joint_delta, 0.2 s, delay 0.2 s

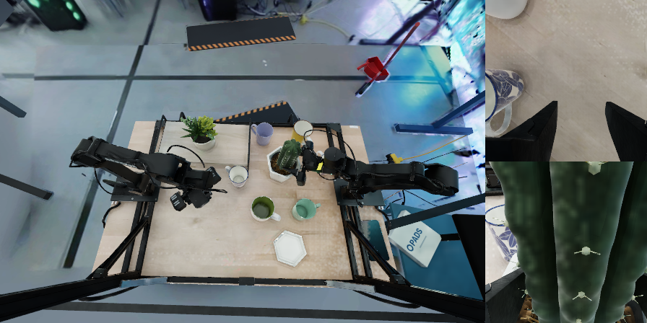R joints -20 54 11 25 -2 -3, 104 -168 153, 31 89 -33, 95 -31 5, 71. L joints -11 80 70 -62 0 42, -58 167 183, -6 -29 -96, -59 78 -20, 35. Camera -253 20 932, 41 0 -91, 2 -100 0

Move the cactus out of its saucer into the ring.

R497517493528495499474 L500500500500500500501
